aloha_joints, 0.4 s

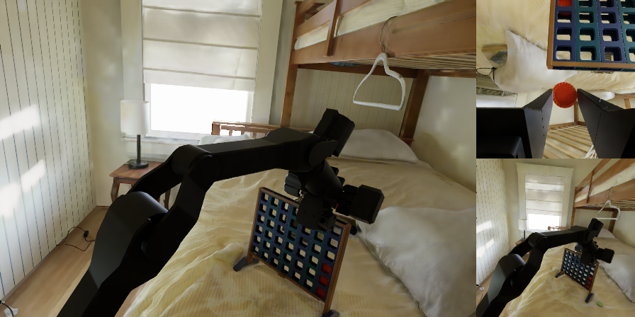R joints -23 127 126 -37 -1 176, 566 -238 382, 73 -29 -62, 34 94 -5, 27. Camera -42 -265 645, 87 39 -30, 43 -90 8
[-0.405, 2.223, 2.201, -0.653, -0.020, 3.067, 0.31]

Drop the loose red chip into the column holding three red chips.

[-0.407, 2.257, 2.210, -0.626, -0.022, 3.106, 0.00]
